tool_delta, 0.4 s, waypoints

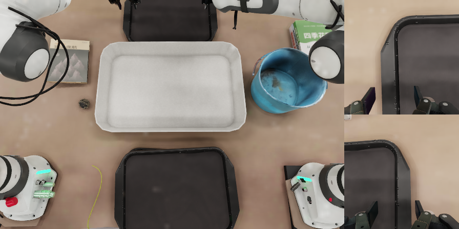R 183 792 735, -11 96 25, 99 11 2, 65. L -197 788 732, 2 99 16, 100 -2 0, 65. Camera 860, 0 96 28, 100 0 0

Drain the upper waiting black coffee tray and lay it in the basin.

R337504420494496498499 L322495439503490498501
